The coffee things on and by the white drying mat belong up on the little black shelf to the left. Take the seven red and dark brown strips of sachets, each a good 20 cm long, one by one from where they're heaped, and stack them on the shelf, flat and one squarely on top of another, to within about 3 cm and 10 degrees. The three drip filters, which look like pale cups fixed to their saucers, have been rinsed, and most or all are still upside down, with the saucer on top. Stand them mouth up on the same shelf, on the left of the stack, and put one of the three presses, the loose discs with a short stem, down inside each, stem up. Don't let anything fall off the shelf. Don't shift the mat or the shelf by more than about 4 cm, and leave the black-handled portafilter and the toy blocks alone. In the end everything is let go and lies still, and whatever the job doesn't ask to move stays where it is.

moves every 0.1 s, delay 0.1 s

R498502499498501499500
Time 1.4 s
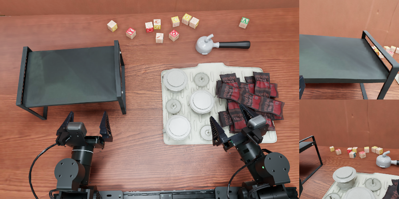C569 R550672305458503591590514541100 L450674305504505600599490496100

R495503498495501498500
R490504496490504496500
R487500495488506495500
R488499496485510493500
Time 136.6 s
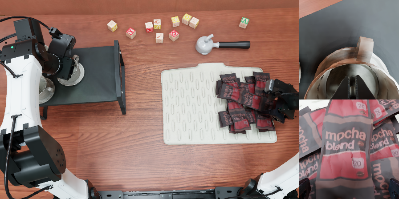C569 R592709323441578522535500594083 L429679344512592536595500467006

hold
hold
hold
hold
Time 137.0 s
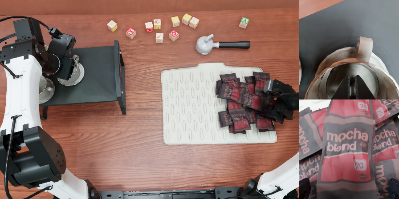C569 R592709323440577522535501594083 L429679344512592536595500467006

R500500501500500500460 L500500500500500500514
R500500500500500500460 L500500500500500500507
R500500500500500500460
R500500500500500500460
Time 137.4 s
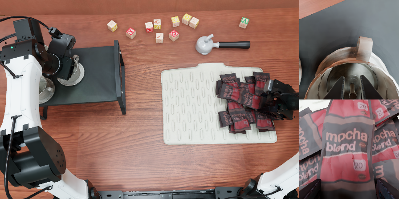C569 R592709323440577522535500594056 L429679344512592536595501467013

R501500500500500500460
R501500500500500500460
hold
R502494503502500499490 L499493502501500500500
R504488506503500498490 L499486504502500500500
R505475507504500497490 L500469502502501500500
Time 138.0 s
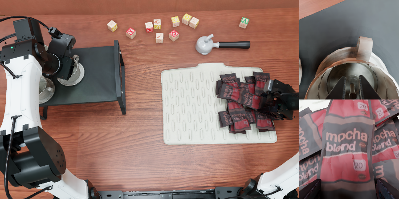C569 R592709323440577522535500594056 L429679344512592536595500468013

R506462508505500496490 L502454500503503500500
R497453511506497496490 L513450500505508499500
R487448512507495495490 L524455499505513498500
R477450513507492495490 L535469497504517497500
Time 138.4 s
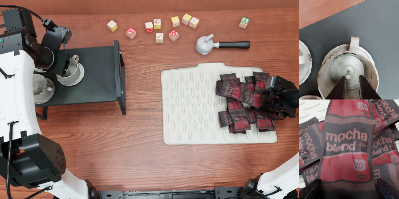C569 R589700324439577519532502595056 L431665342515592536593499464013

R472454512506491496490 L542478498505520496500
R482466510505494497490 L535488498504516497500
R482471509505495497490 L536492496504516497540
R480472508505494498490 L540495493504517497540
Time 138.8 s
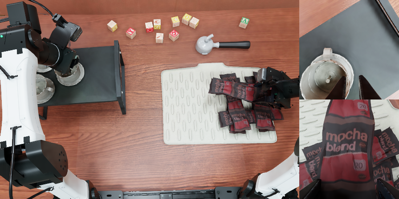C569 R581693326438577513523502597056 L440661342524590537586498449034

R473471509505493498490 L547501491503519496540
R471472510506492498490 L549505492502520496540
R470475510505493498490 L549508491502520496536
R470477509505493499490 L549508491502520496517
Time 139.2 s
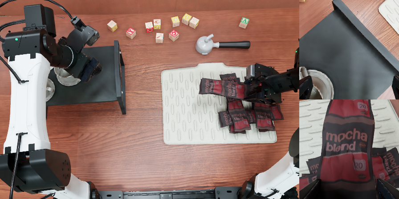C569 R570690327437578506513503599056 L455662339534588535575497434096

R471479509505494499490 L548508489502519495500
R471482509505494499490 L548508489503519495500
R471484509505495500490 L548509489502519495500
R472486510505495500490 L548510488502519496500
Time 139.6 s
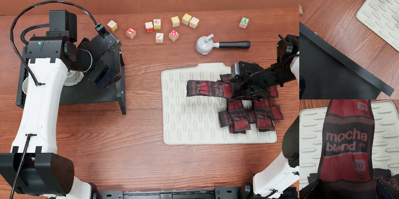C569 R559689328437578499503503600056 L471665337545585529559497419100

R473488511505495500490 L547510488502519496500
R473489512504495501490 L547511487502519496500
R473491512503495501490 L547510488502519496500
R473494512503495502490 L547511487501519495500
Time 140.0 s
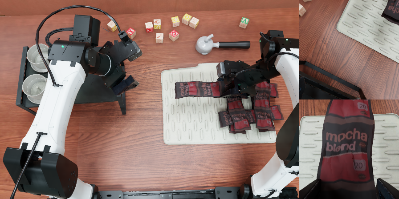C569 R550689329438578495496503600056 L483668334552582524544498410100

R473493511503496502490 L547512488501519496500
R473491510503496502490 L547516488500519496500
R473488509503497502490 L547521489499518497500
R474486509503498502490 L544527489497517497500
